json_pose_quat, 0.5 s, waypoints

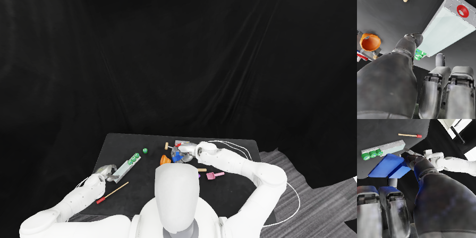R 413 17 229, -29 65 -70, -91 -41 0, 28, tips -34 -76 201, -33 -112 199, -19 -75 100, -1 -79 94, 18 -86 82. L 393 402 69, 23 -34 -91, 83 56 0, 39, tips -47 71 199, -45 119 198, -27 76 99, -7 78 93, 13 87 85. Camera -89 -5 1209, 64 0 -77, 1 -100 0
{"right": {"position": [0.413, 0.017, 0.229], "rotation": [0.210, -0.775, 0.501, 0.324], "gripper": 0.028, "thumb": [-0.034, -0.076, 0.201], "index": [-0.033, -0.112, 0.199], "middle": [-0.019, -0.075, 0.100], "ring": [-0.001, -0.079, 0.094], "little": [0.018, -0.086, 0.082]}, "left": {"position": [0.393, 0.402, 0.069], "rotation": [0.183, 0.461, 0.863, -0.097], "gripper": 0.039, "thumb": [-0.047, 0.071, 0.199], "index": [-0.045, 0.119, 0.198], "middle": [-0.027, 0.076, 0.099], "ring": [-0.007, 0.078, 0.093], "little": [0.013, 0.087, 0.085]}}

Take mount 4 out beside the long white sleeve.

{"right": {"position": [0.413, 0.018, 0.229], "gripper": 0.015, "index": [-0.033, -0.113, 0.200]}, "left": {"position": [0.505, 0.330, 0.066], "rotation": [0.164, 0.451, 0.873, -0.086], "gripper": 0.047, "thumb": [-0.048, 0.069, 0.200], "index": [-0.046, 0.122, 0.199]}}
